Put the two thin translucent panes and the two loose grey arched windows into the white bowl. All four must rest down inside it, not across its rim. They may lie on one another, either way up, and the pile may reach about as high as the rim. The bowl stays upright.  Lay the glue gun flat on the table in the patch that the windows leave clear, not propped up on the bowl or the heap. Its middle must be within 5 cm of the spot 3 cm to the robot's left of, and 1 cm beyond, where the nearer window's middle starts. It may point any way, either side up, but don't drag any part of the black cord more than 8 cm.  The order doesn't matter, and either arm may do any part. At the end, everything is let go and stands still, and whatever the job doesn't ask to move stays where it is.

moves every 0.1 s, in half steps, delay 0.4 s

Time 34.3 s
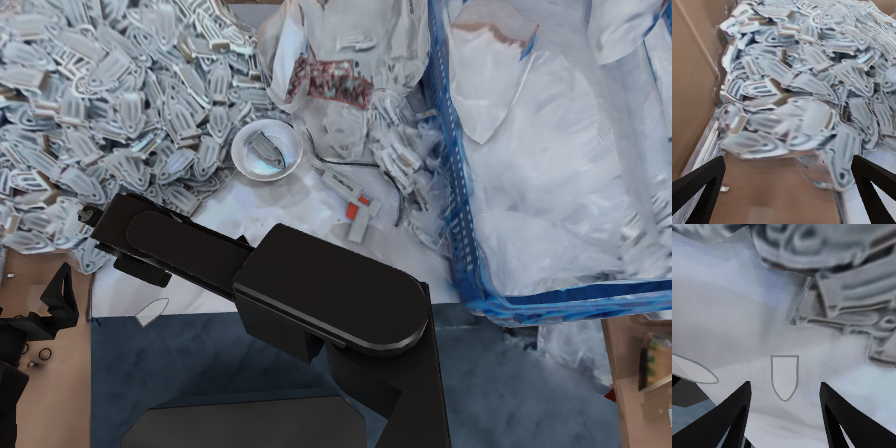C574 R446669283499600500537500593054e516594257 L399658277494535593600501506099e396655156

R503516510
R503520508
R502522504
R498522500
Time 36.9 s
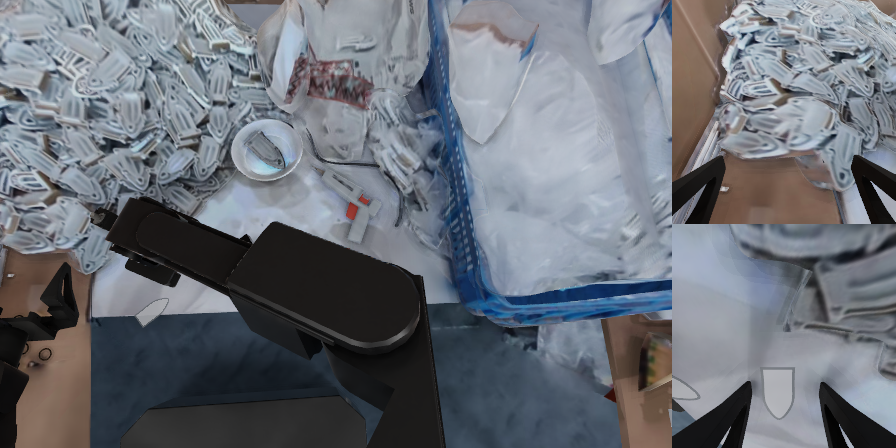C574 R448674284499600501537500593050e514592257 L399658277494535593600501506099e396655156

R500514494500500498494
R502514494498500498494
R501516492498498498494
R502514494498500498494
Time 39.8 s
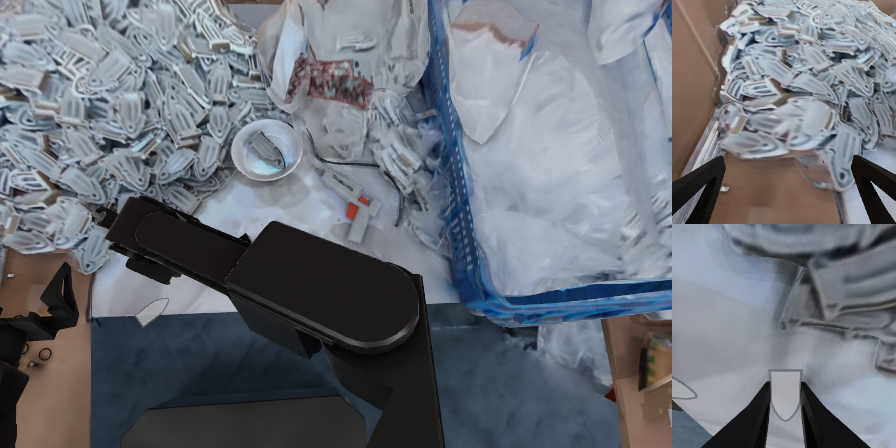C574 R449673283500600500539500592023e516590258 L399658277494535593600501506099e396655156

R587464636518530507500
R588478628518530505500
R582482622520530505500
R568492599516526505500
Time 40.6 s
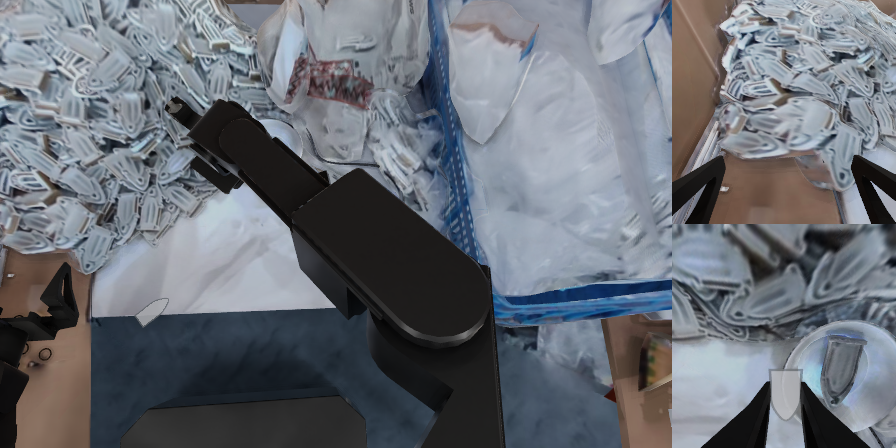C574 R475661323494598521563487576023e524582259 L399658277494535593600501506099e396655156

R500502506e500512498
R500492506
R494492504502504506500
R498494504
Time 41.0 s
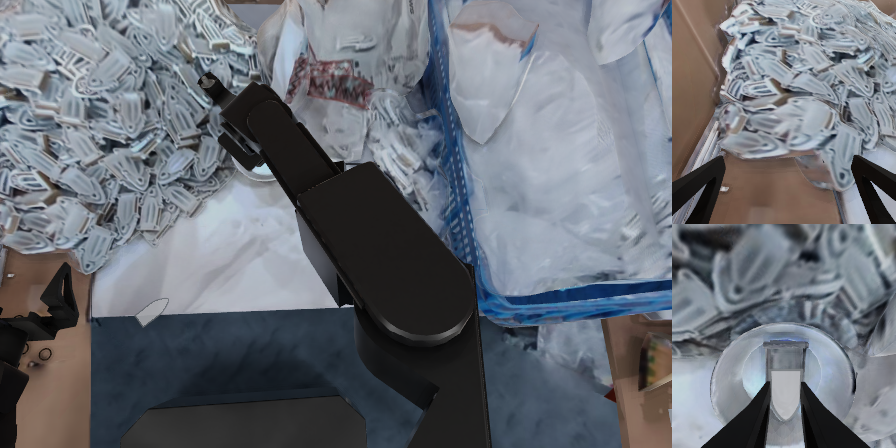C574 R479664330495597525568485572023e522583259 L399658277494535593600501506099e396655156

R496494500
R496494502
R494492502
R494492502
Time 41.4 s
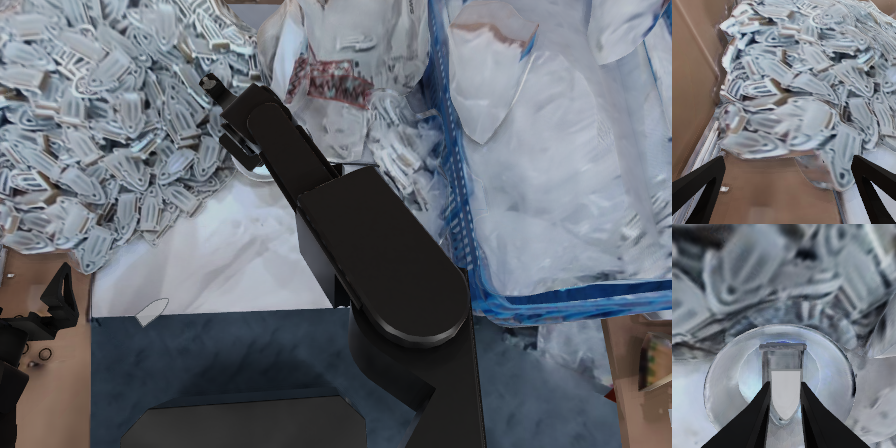C574 R480663330496596526568484571023e522585259 L399658277494535593600501506099e396655156

R496492502
R496492502
R496492502
R494492502
R494492502
R496492502
R496494502
R494492502
R496492502
R496492502
R494492502
R494492502
R494494500
R496496500
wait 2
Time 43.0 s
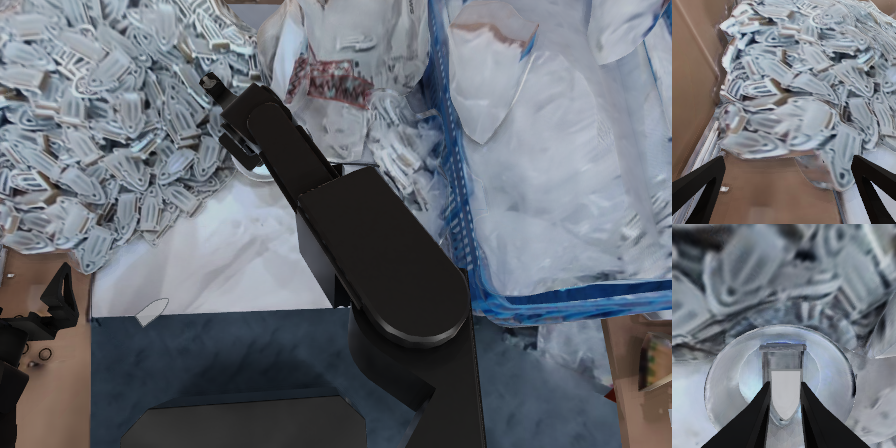C574 R479663331495596527569484571023e522585259 L399658277494535593600501506099e396655156

hold
R500496500500500500514
R500498500500500500512
R500498502500500500508
hold
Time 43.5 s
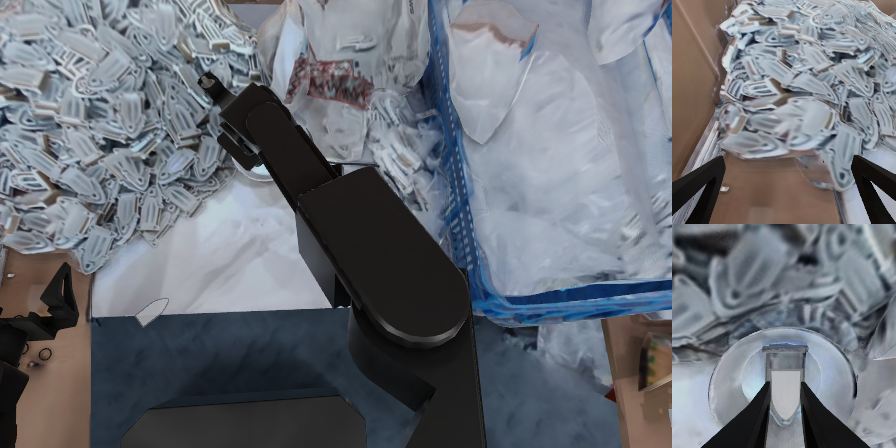C574 R479663330494596527569485571023e522585259 L399658277494535593600501506099e396655156

hold
R502498502
R498484494
R491468485
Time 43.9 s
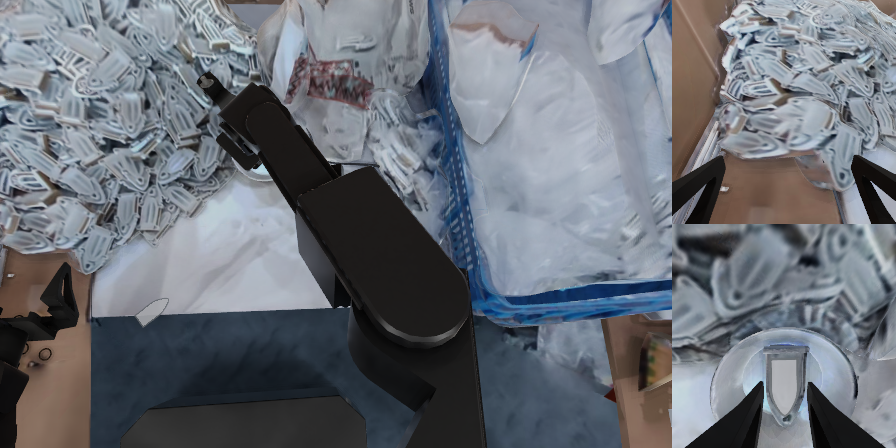C574 R478663330494596527569485571034e522585259 L399658277494535593600501506099e396655156

R467462452500486500500
R451460429500478500500
R432466407498460498500
R425476395496446494500
R429486391495438490507
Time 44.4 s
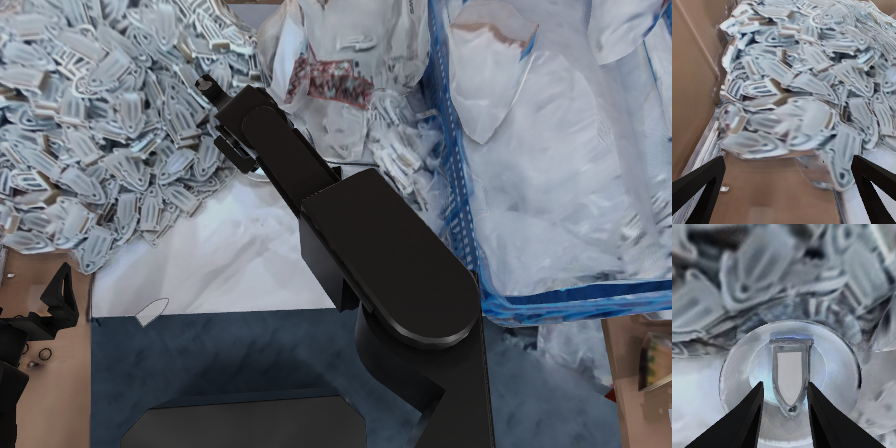C574 R478661326496597525569484571034e525584258 L399658277494535593600501506099e396655156

R435492393495436490507e496498502
R441498398495434488510e484500503
R433504393491432491507
R429512389493430489509
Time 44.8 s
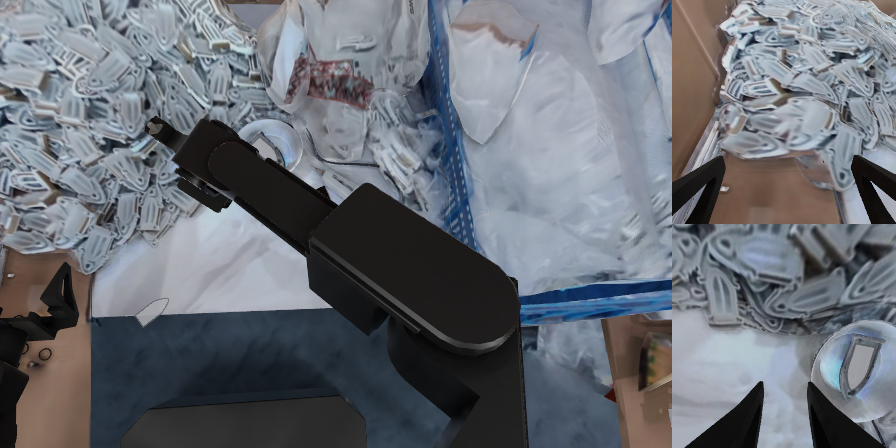C574 R464657305491598518542487590036e530583258 L399658277494535593600501506099e396655156

R427516389493430487506
R434518401493434487508
R443520418497436488506
R460526441497444490500
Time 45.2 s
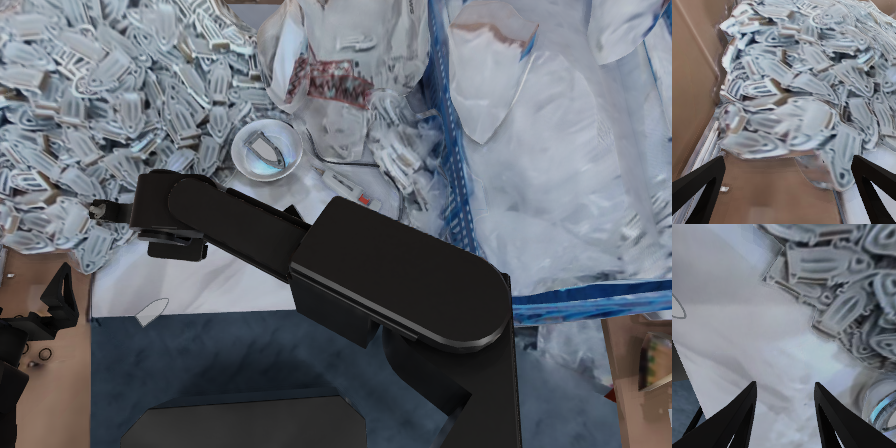C574 R453659285492599509495491599047e525583258 L399658277494535593600501506099e396655156

R473532460497452490500
R491532491501470490500
R500530506503482492500e470516494
R503520510502492494500e488514495
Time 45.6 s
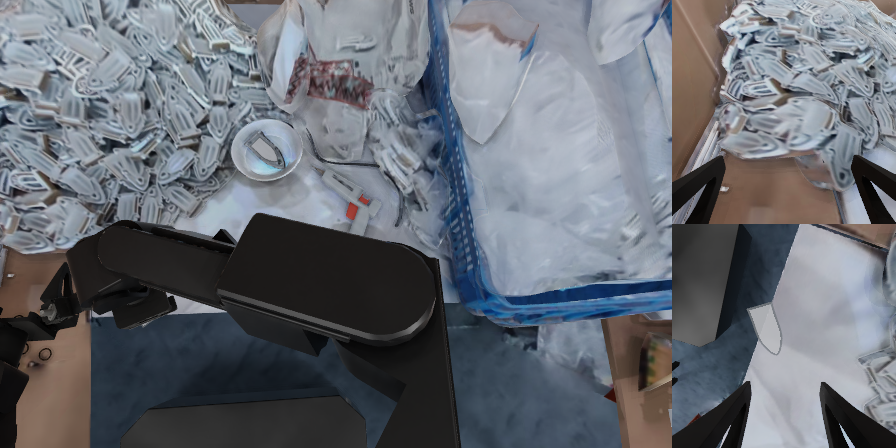C574 R441663265496600499449499586054e513584259 L399658277494535593600501506099e396655156

R498512500
R494502502
R494498504
R494498504
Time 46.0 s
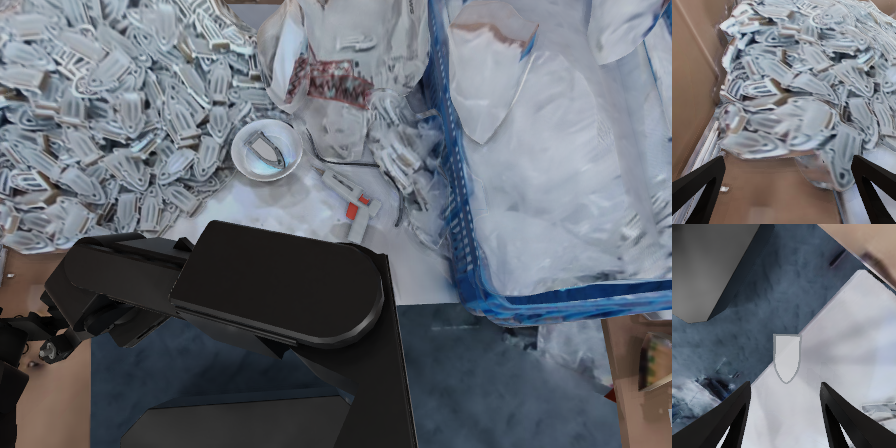C574 R440669263502600500434501576054e506585259 L399658277494535593600501506099e396655156

R494500504
R496498504
R496500504
R496500504
R496498504
R496500504
R496500504
R496500504
R496500504
R496498504
R496498504
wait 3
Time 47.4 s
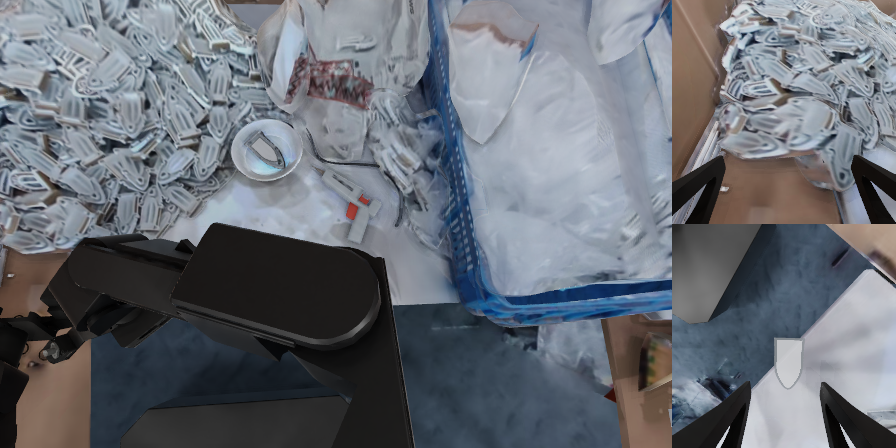C574 R440669263502600500435502576054e505586258 L399658277494535593600501506099e396655156

hold
hold
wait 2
R490502493500502502500
R479504483
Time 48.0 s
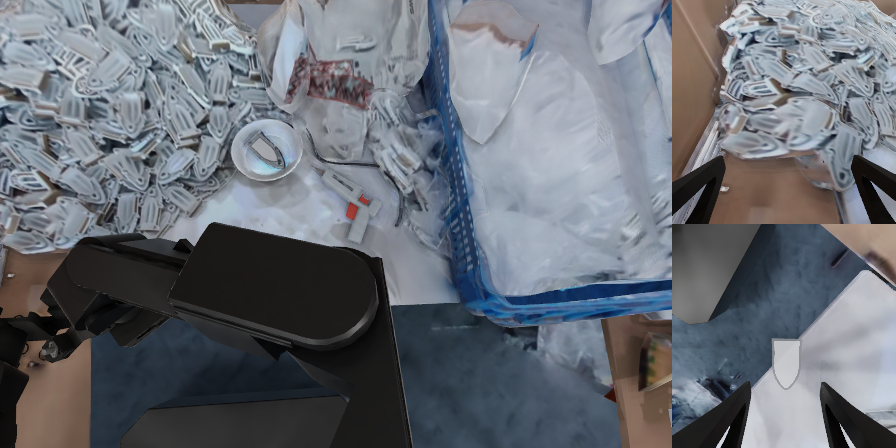C574 R440669263502600499435502576054e505586258 L399658277494535593600501506099e396655156

R479512479
R485522477
R497526488
R504528498
R506526500
R504528496e502526494
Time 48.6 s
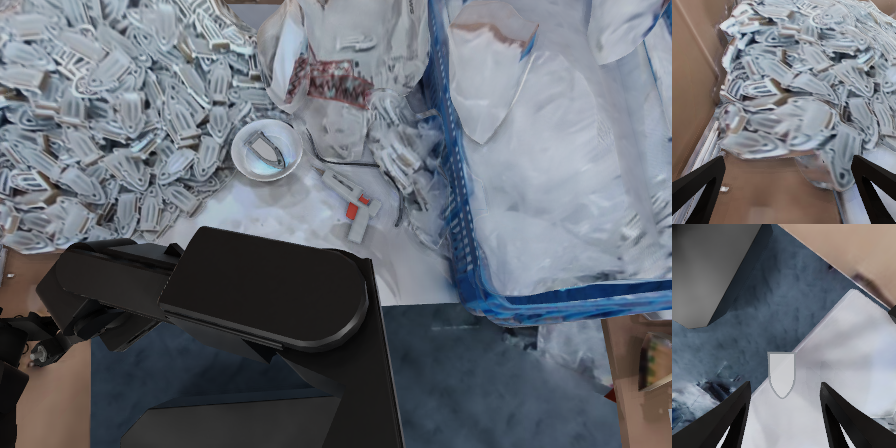C574 R436670261501600499435501576054e503587258 L399658277494535593600501506099e396655156

R504524494e502524494
R501522492
R502514496
R504514494
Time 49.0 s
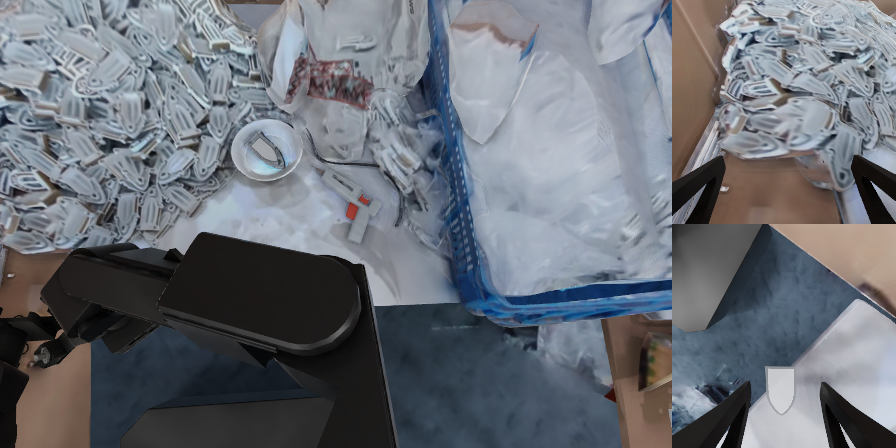C574 R436673261501600500435500576054e502589257 L399658277494535593600501506099e396655156

R504514494500500500495
R504514494500500500495
R505514492500502500494
R507514490498500498494
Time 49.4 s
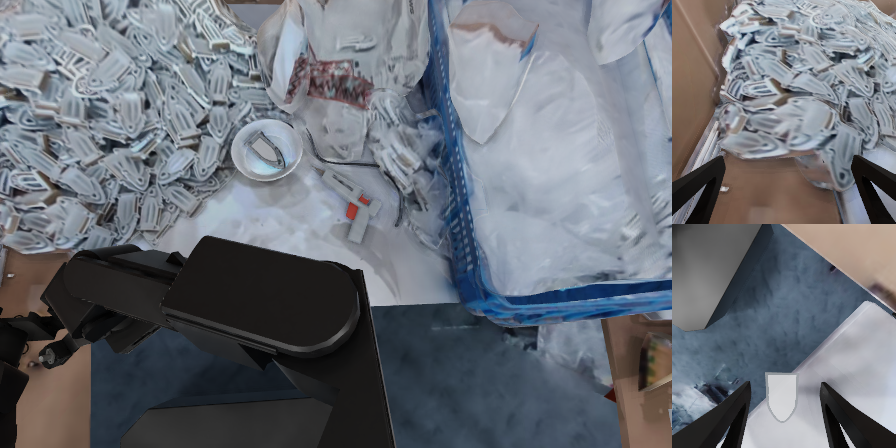C574 R436674261501600499435501576054e502591257 L399658277494535593600501506099e396655156

R507514490498498498494
R507514490498500498494
R507512490498500498494
R507512490498498498494
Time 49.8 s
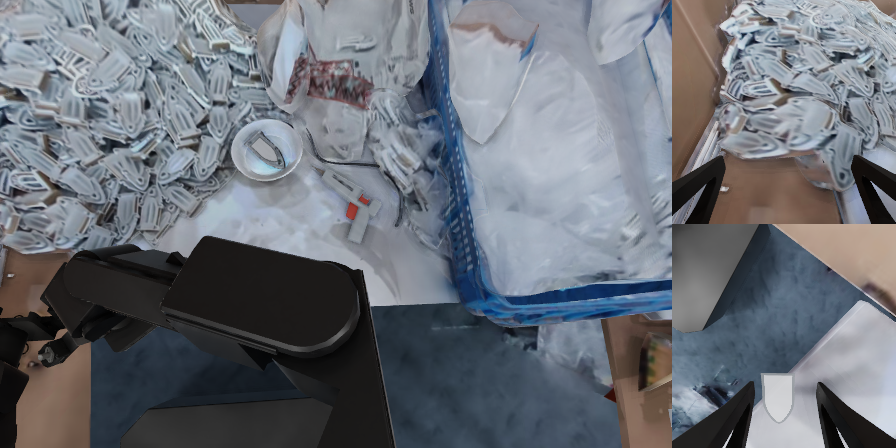C574 R435674262499600500436499577046e502591257 L399658277494535593600501506099e396655156

R507514490498498498494
R507512490498500500494
R507512490498500498494
R509514491498500498494
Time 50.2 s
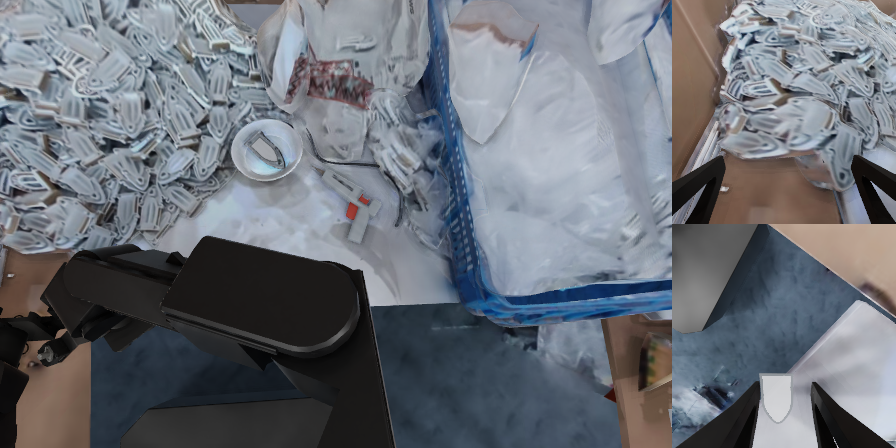C574 R435674262500600500436500577038e502591257 L399658277494535593600501506099e396655156

R507514490498498498494
R507512490498498498494
R507512490498500498494
R507512490498500498494
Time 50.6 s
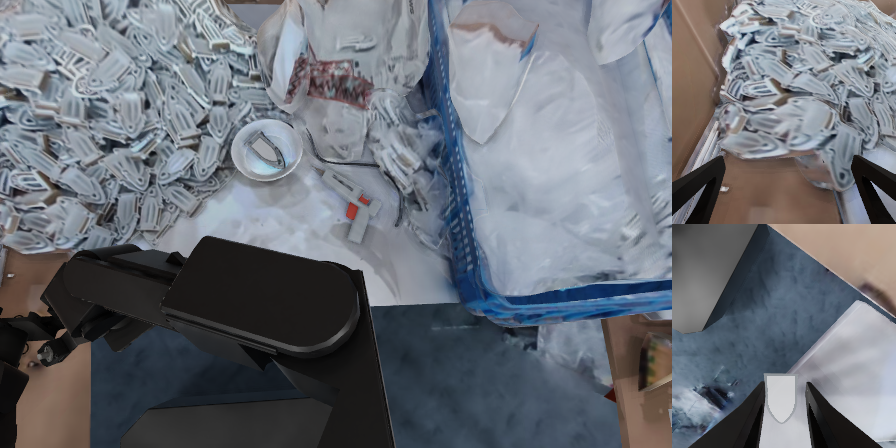C574 R435674262499600500436499577029e502591257 L399658277494535593600501506099e396655156

R507512490498498498494
R507512490498498498495
R507512490498500498495
R507512492498500498507
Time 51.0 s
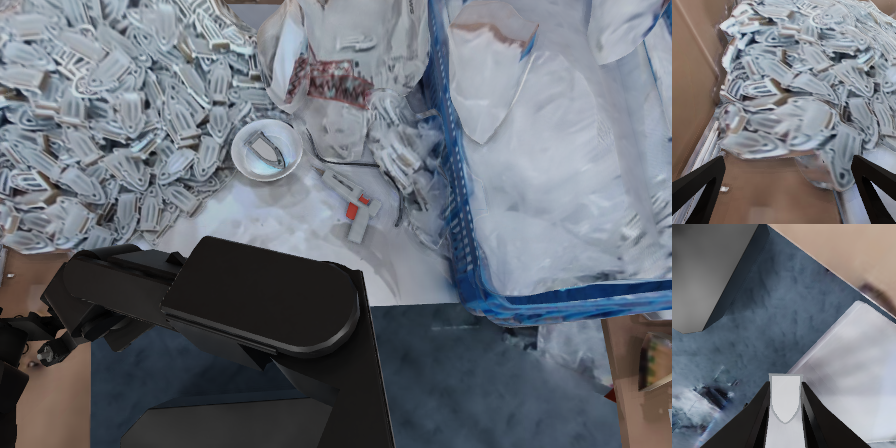C574 R435674262499600500436499577023e502591257 L399658277494535593600501506099e396655156

R507512490
R507512490
R507512490
R507512492
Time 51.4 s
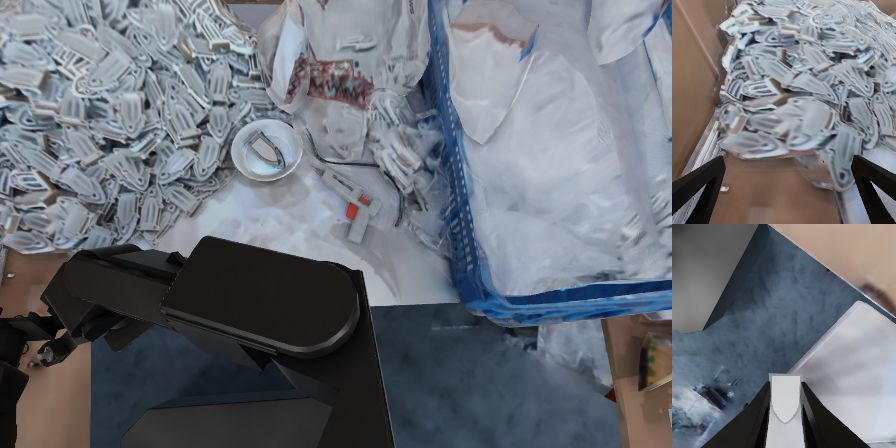C574 R435674262499600500436500577023e502591257 L399658277494535593600501506099e396655156

R507512492
R507512492
R507512492
R507512492
R507512492
R508492497
R512474501500502500500
R524446534504518504500
R540422563506532506500
R561416610513544509500
R568424625513552511500
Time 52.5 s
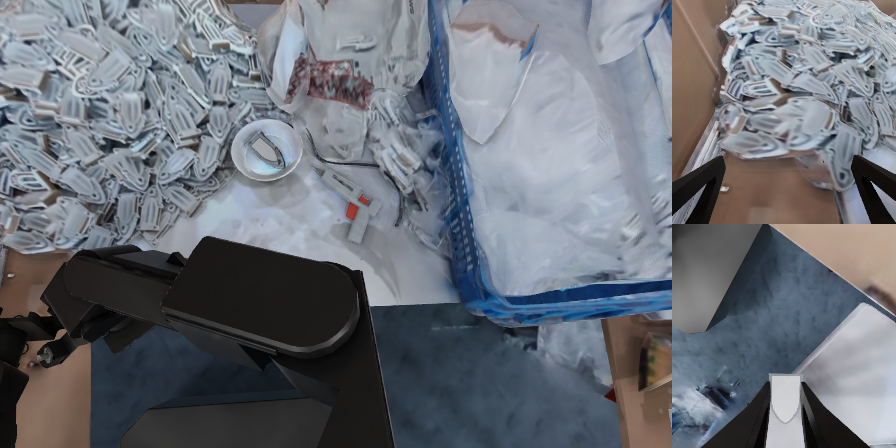C574 R436674260501600499437502577023e504590257 L399658277494535593600501506099e396655156

R574444623511558511500
R574454627513564511500e575492495
R577462633513568513500e563498492
R581474634511572515500
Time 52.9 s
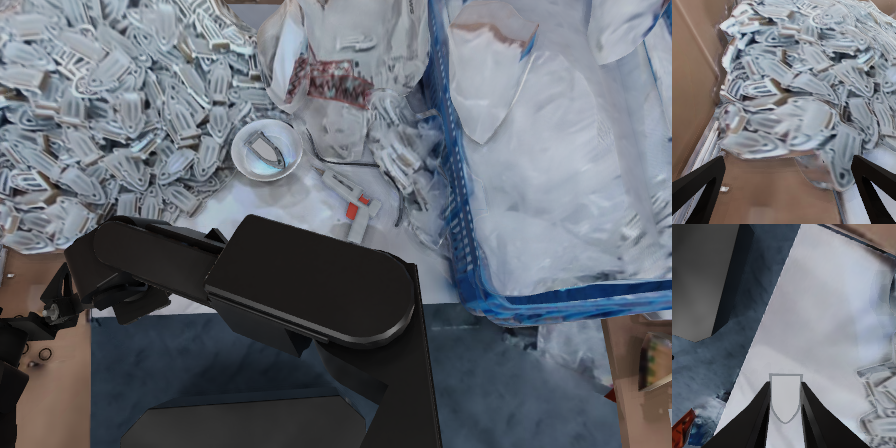C574 R446663276496600502463497593023e515586258 L399658277494535593600501506099e396655156

R588494624507570511500
R582500622507568511500
R577502613509566511500
R569504603507562511500
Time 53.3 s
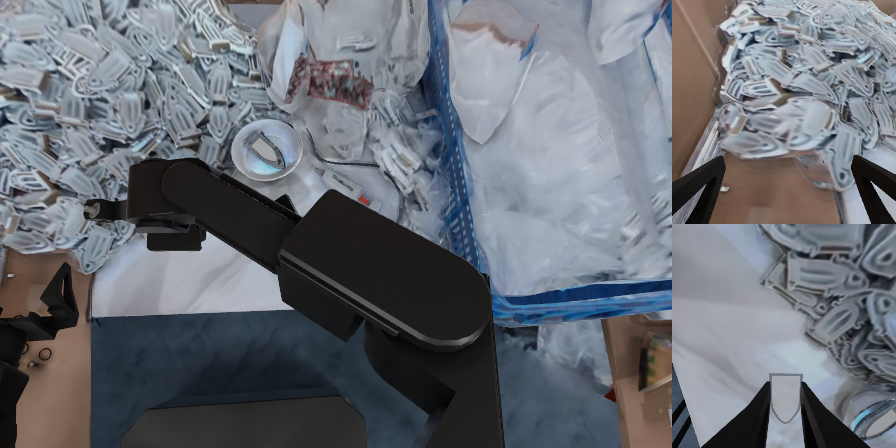C574 R459657300492599513509487599023e527585258 L399658277494535593600501506099e396655156

R553510578505552508500
R538512565506544506500
R515514539504524506500
R508514525502510502500e478512501
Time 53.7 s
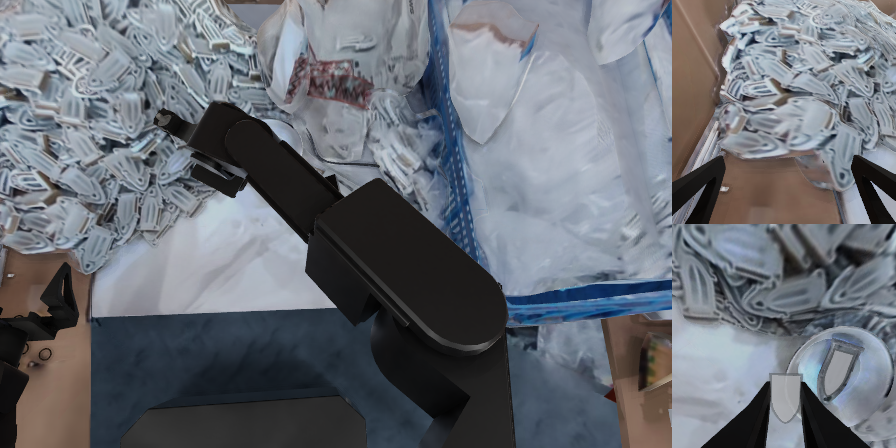C574 R474659321493597522553485583023e528587257 L399658277494535593600501506099e396655156

R507504514
R499496508
R496488506
R495488508
